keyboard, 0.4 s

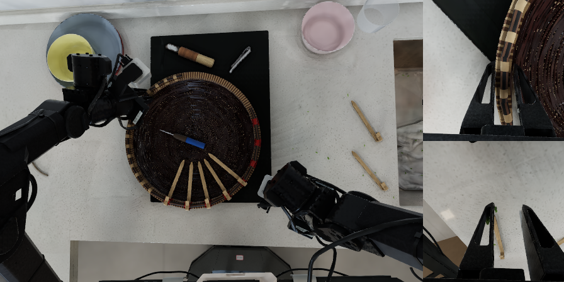R 133 627 -91, 0 100 2, 40 -2 91, 25. L -221 658 145, 33 88 33, 71 0 -70, 14. Camera 706, -10 99 5, 100 10 0

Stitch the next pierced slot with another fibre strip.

R> d41 f6 s17 k1 q4 l3 L> x14
